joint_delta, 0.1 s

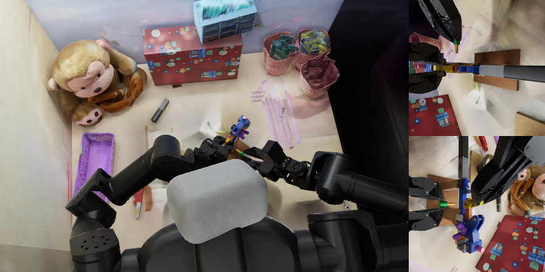R joints -10 -77 49 -136 -54 21 -12, 346 -139 144, 53 53 -66, 73 -68 4, 13. L joints -36 23 -53 -118 -92 -63 -61, 387 -82 182, 49 -42 -76, 66 75 1, 10. Camera 6 15 1266, 35 -2 -93, -10 -99 -2

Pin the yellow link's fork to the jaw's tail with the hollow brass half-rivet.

R489515495498494519492487 L500500500500500500500490
